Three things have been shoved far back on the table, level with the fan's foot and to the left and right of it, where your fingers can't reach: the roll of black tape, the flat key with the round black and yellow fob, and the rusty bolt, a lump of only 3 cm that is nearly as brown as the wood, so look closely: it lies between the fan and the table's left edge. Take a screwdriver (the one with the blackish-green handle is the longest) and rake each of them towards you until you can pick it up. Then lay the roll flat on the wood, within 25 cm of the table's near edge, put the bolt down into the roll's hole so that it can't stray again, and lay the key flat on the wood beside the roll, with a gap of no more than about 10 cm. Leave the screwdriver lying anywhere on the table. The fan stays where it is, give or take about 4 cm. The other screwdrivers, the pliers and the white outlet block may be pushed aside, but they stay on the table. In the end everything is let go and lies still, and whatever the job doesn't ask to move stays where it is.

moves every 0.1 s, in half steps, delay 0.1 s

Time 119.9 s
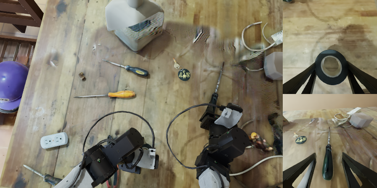C577 R579667276531547583594497467063 L512680233554584492487500401070

L521506482498508490490
L518504485498506490490
L515508484499506492490
L510516481496506495490
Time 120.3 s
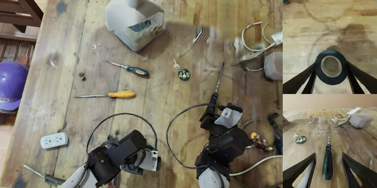C577 R579667276531547583594497467063 L514680233556582493486502401070

L509522478496506495490
L507520478495504498490
L504512482494504496490
L505504483496504495490
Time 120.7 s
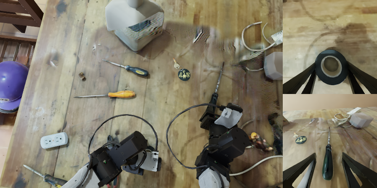C577 R579667276531547583594497467063 L515683232556582493485501401070

L503502486496504495530
L503502484497504497530
L503500484495504498521
L500502483495504498500
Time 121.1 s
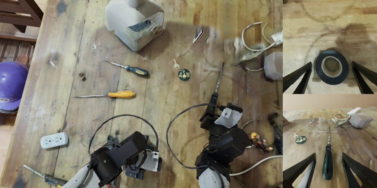C577 R579667276531547583594497467063 L515683232557582492484502401098

L498502484495504498500
L498502488
L500496494
L504492499
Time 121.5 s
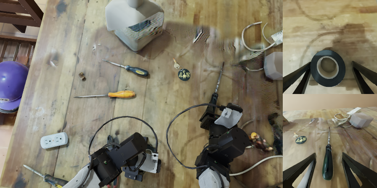C577 R579667276531547583594497467063 L515684230557581490483499401098

L503492501
L503492501
L501494502
L501494502
L501494502
L501494502
L501494502
L501494502
L501494502
L501494502
L501494502
L501494502
L501494502
L501496502
L501494502
L501494502
L501496502
L501496502
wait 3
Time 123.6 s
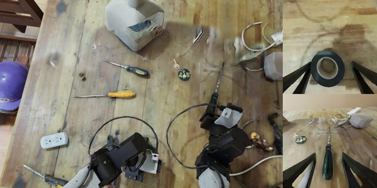C577 R579667276531547583594497467063 L515684230557581490483499401098

hold
L499470503
L499440503500496500500
L498416505
L492412518504486499500
L479426529502476499500
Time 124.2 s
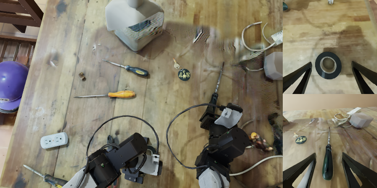C577 R579667276531547583594497467063 L516672231560580491484501401098

L461462540501462502493
L450492550501452504493
L440514564501444504491
L444516575503440501495
